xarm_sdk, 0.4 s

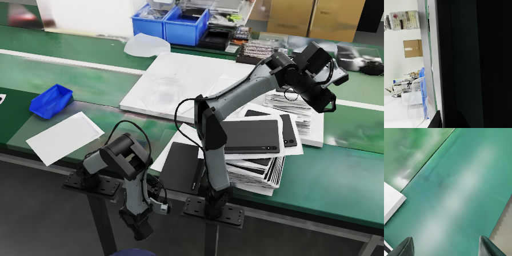R 201 -519 375, 43 -62 -66, -82 -57 0, 45. L 77 -6 -11, 95 -30 -10, -8 7 -99, 9. Camera -739 -362 1007, 74 21 -64, 27 -96 0
right.set_servo_cartesian([200.8, -519.0, 375.3, -179.7, -48.8, -55.3])
right.set_gripper_position(392)
left.set_servo_cartesian([77.4, -6.5, -10.9, -95.5, 2.6, -108.0])
left.set_gripper_position(74)

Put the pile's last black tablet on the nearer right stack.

right.set_servo_cartesian([200.8, -519.0, 375.1, -179.8, -48.7, -55.3])
right.set_gripper_position(400)
left.set_servo_cartesian([76.0, -7.4, 2.5, -96.9, 1.8, -107.1])
left.set_gripper_position(0)
